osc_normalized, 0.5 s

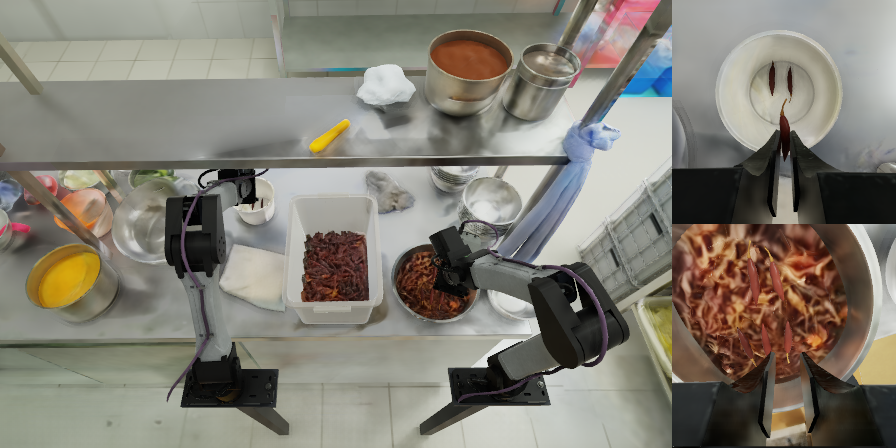R 245 -226 121, 40 -15 -90, -36 -93 0, 23. L 539 318 136, 68 -1 -73, -1 -100 0, 9. Camera -171 48 1087, 54 1 -84, 0 -100 -2

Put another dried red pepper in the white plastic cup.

[0.002, -0.001, 0.001, -0.003, -0.003, 0.002, 0.46, 0.053, 0.006, -0.007, 0.000, 0.011, 0.007, 0.86]
